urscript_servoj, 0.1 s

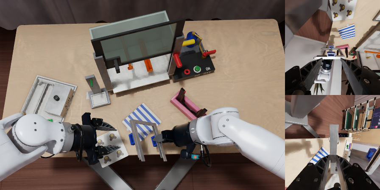R joints -42 -23 16 -116 -36 -39 24, 304 -49 136, 1 74 -67, -2 67 74, 13. L joints -63 -46 87 -127 88 6 33, 299 74 250, 4 -74 -67, 97 19 -15, 53. Camera 174 7 990, 32 -2 -95, -5 -100 0
servoj([-0.7311, -0.4042, 0.2799, -2.0320, -0.6366, -0.6733, 0.4213]) # right
rq_move(215) # right
servoj([-1.0960, -0.8014, 1.5138, -2.2195, 1.5333, 0.1072, 0.5719]) # left
rq_move(93) # left

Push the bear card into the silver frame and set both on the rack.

rq_move(255) # right
servoj([-1.0087, -0.8220, 1.4526, -2.2241, 1.5285, 0.1174, 0.5002]) # left
rq_move(90) # left
